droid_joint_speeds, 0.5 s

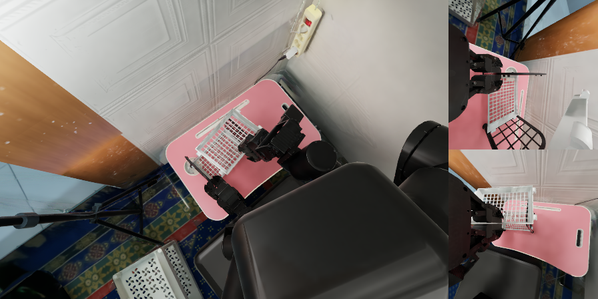R joints 26 -1 9 -126 -95 2 -79, 278 -128 275, 25 19 -95, -95 -13 -28, 2. L joints 4 5 -55 -60 31 -16 47, 295 22 109, 76 8 -65, 10 -99 0, 5. Camera 173 48 1153, 18 -14 -97, -65 -76 -1

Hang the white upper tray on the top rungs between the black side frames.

[-0.16, -0.07, 0.30, 0.22, -0.06, -0.43, 0.15, 1.00, 0.00, 0.00, 0.00, 0.00, 0.00, 0.00, 0.00, 1.00]
